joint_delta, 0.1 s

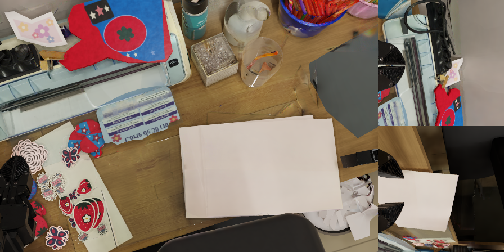R joints 29 -70 14 -83 101 -39 -49, 152 -351 62, 12 79 -60, 5 60 80, 38. L joints 77 63 31 -144 57 6 26, 332 291 253, 82 -17 -55, -21 -98 0, 0. Camera 150 23 1172, 16 -5 -98, -31 -95 0

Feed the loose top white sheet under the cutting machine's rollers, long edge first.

R541539516574516567384500
